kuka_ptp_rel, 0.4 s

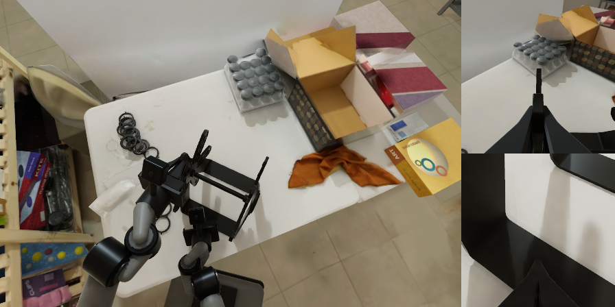R joints 20 -2 -37 -98 -7 36 15, 472 102 17, 71 28 -64, 37 -93 0, 0. L joints 12 19 -4 -145 18 52 6, 564 139 294, 94 -20 -30, -21 -98 0, 8. Torso joints 607. Base. Camera 426 -4 804, 33 7 -94, 23 -97 1

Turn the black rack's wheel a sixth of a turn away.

R: PTP_REL {A1 -0.07, A2 -0.04, A3 -0.08, A4 0.07, A5 -0.10, A6 0.15, A7 0.15}
L: PTP_REL {A1 -9.11, A2 -7.47, A3 -0.29, A4 5.65, A5 -2.44, A6 16.41, A7 -1.70}
L: GRIP(2.3)
